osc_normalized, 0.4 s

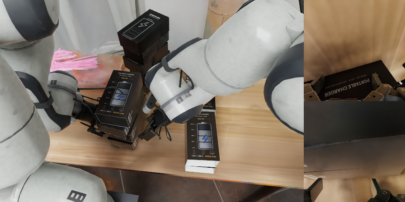R 323 201 24, -10 63 -77, 96 -13 -24, 88. L 344 322 25, 19 -62 -76, 94 -12 33, 88. Camera -47 51 780, 55 15 -82, 16 -98 -8

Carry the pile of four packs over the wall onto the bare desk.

[0.010, 0.079, -0.027, -0.003, 0.013, 0.002, -1.00, -0.028, -0.099, 0.027, -0.002, -0.001, 0.004, -1.00]
